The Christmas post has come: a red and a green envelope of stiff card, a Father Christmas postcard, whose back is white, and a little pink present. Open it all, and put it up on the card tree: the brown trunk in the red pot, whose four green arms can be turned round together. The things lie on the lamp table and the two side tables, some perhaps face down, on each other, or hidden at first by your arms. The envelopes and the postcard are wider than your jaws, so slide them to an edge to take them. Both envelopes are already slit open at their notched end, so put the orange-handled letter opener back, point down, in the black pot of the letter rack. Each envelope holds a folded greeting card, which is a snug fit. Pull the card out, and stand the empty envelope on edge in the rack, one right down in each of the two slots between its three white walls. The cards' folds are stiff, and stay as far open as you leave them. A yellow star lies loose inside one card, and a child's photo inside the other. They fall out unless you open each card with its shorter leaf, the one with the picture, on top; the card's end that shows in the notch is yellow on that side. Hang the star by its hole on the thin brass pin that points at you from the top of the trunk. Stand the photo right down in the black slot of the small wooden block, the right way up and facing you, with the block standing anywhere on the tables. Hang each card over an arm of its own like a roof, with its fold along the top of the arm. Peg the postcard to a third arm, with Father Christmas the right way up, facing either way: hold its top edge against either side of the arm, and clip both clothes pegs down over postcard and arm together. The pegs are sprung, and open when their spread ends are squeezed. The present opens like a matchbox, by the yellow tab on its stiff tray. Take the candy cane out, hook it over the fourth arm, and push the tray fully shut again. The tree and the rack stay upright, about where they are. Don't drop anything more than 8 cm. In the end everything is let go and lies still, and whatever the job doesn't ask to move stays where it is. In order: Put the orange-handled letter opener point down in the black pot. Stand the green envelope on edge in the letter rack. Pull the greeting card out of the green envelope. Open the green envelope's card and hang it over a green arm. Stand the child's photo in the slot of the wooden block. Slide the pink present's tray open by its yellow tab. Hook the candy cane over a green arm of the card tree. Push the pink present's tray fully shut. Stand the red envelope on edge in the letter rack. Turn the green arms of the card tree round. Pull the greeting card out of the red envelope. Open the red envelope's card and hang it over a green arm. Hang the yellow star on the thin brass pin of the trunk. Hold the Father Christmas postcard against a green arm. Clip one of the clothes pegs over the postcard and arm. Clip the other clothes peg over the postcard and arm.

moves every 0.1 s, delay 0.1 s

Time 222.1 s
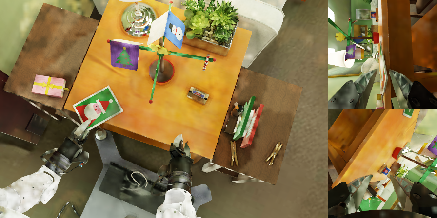C577 R522811291513555582463425556055e564732186 L429832315552512585494599490031e380746235

R524503486499503507500 L503494500501493498500
R524503487499503506500 L503495500501492498500
R526506484499504509500 L501495502502489499500
R534508480498506510500 L505494501502489499500
